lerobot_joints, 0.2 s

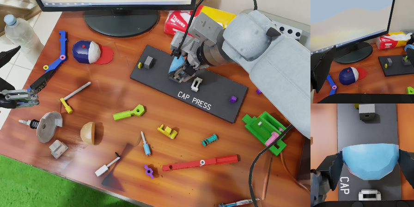R joints 31 74 -83 62 61 -27 -41, 596 68 85, 7 48 -88, 99 -12 1, 64. L joints 102 -56 -71 -134 -49 27 16, 424 333 283, 93 -26 -25, -26 -97 2, 92. Camera 240 4 842, 29 10 -95, 32 -95 0
{"right_j1.pos": 30.8, "right_j2.pos": 74.2, "right_j3.pos": -83.0, "right_j4.pos": 62.0, "right_j5.pos": 61.1, "right_j6.pos": -27.1, "right_j7.pos": -41.0, "right_grip.pos": 70, "left_j1.pos": 101.5, "left_j2.pos": -55.8, "left_j3.pos": -71.2, "left_j4.pos": -133.6, "left_j5.pos": -49.3, "left_j6.pos": 26.9, "left_j7.pos": 16.4, "left_grip.pos": 100}

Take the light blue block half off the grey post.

{"right_j1.pos": 31.6, "right_j2.pos": 74.0, "right_j3.pos": -82.8, "right_j4.pos": 62.5, "right_j5.pos": 61.2, "right_j6.pos": -27.6, "right_j7.pos": -41.3, "right_grip.pos": 25, "left_j1.pos": 101.5, "left_j2.pos": -55.8, "left_j3.pos": -71.2, "left_j4.pos": -133.6, "left_j5.pos": -49.3, "left_j6.pos": 26.9, "left_j7.pos": 16.4, "left_grip.pos": 100}
